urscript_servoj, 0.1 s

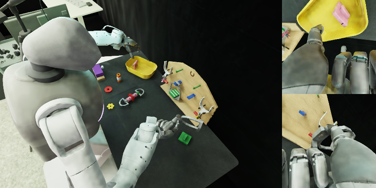R joints 11 -60 61 114 37 -38 20, 482 -268 170, 92 32 22, -21 -5 98, 40, tips -52 -72 200, -50 -122 200, -27 -79 96, -7 -82 91, 12 -87 82. L joints 67 -59 23 76 -87 17 -27, 574 371 134, 10 -17 -98, 82 57 -1, 73, tips -60 54 197, -60 140 197, -26 79 97, -7 82 92, 11 86 82. Camera 86 -554 926, 32 54 -78, 86 -51 0
servoj([0.1887, -1.0445, 1.0642, 1.9863, 0.6465, -0.6565, 0.3503]) # right
rq_move(147) # right
set_thumb([-0.052, -0.072, 0.200]) # right
set_index([-0.050, -0.122, 0.200]) # right
set_middle([-0.027, -0.079, 0.096]) # right
set_ring([-0.007, -0.082, 0.091]) # right
set_little([0.012, -0.087, 0.082]) # right
servoj([1.1610, -1.0224, 0.4081, 1.3214, -1.5155, 0.2982, -0.4725]) # left
rq_move(62) # left
set_thumb([-0.060, 0.054, 0.197]) # left
set_index([-0.060, 0.140, 0.197]) # left
set_middle([-0.026, 0.079, 0.097]) # left
set_ring([-0.007, 0.082, 0.092]) # left
set_little([0.011, 0.086, 0.082]) # left

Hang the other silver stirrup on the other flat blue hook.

servoj([0.1966, -0.9382, 1.1325, 1.9771, 0.8415, -0.6483, 0.3649]) # right
rq_move(255) # right
set_index([-0.049, -0.122, 0.200]) # right
rq_move(55) # left
set_index([-0.060, 0.140, 0.198]) # left
